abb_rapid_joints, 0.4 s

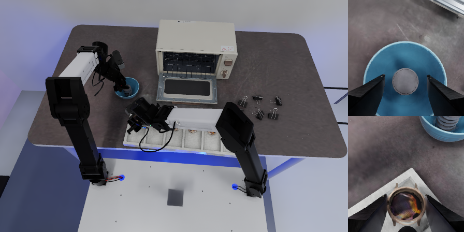R joints 66 120 86 -13 12 10, 255 185 59, 43 53 -74, 78 -63 0, 45. L joints 4 111 88 -55 26 64, 412 261 92, 22 -41 -88, -89 -46 -1, 50. Camera -175 11 857, 49 2 -87, 6 -100 2
T_ROB_R: MoveAbsJ [66.3,120.2,86.1,-12.8,11.7,9.8], vmax, fine, tool0;
T_ROB_R: g_MoveTo 45.0;
T_ROB_L: MoveAbsJ [4.4,110.8,87.8,-55.1,25.9,64.0], vmax, fine, tool0;
T_ROB_L: g_MoveTo 50.3;

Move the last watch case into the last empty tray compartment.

T_ROB_R: MoveAbsJ [66.4,120.3,84.6,-11.3,11.4,9.9], vmax, fine, tool0;
T_ROB_R: g_MoveTo 31.8;
